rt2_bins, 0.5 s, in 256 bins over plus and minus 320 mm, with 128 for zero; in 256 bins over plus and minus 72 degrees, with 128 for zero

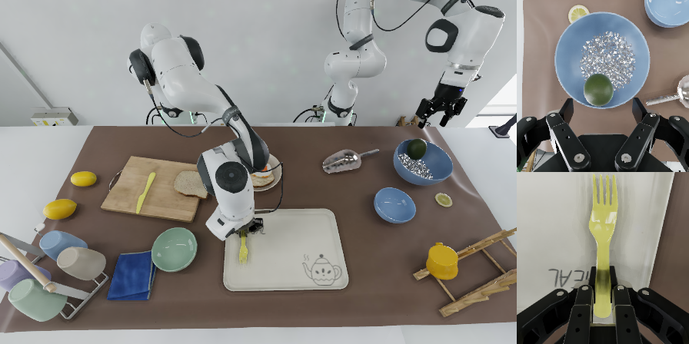R 672 -66 33, -3 4 -100, 2 -100 -4, 16. L 359 596 202, 23 2 -97, 9 -100 0, 79. Camera 981 -35 795, -59 3 -81, 3 100 1

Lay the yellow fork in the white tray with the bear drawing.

0 128 128 124 128 128 128 255 128 128 128 128 128 128 26
